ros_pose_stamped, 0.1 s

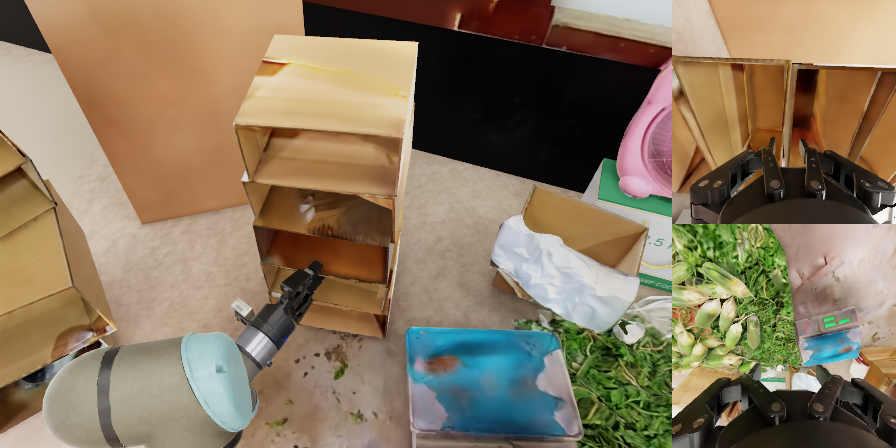R 377 -362 427, 47 -1 -88, -1 100 -2, 87. L 635 286 262, 97 -25 4, -4 0 100, 42. Camera 144 42 1092, 58 24 -78, 35 -94 -2
right_pose: {position: {x: 0.3768, y: -0.3615, z: 0.4272}, orientation: {x: -0.007, y: 0.969, z: -0.009, w: 0.245}}
right_gripper: {position: 0.0872}
left_pose: {position: {x: 0.6353, y: 0.2860, z: 0.2623}, orientation: {x: 0.552, y: 0.421, z: 0.443, w: 0.567}}
left_gripper: {position: 0.0425}

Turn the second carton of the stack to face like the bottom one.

left_pose: {position: {x: 0.5640, y: 0.2921, z: 0.2728}, orientation: {x: 0.549, y: 0.428, z: 0.446, w: 0.562}}
left_gripper: {position: 0.0423}
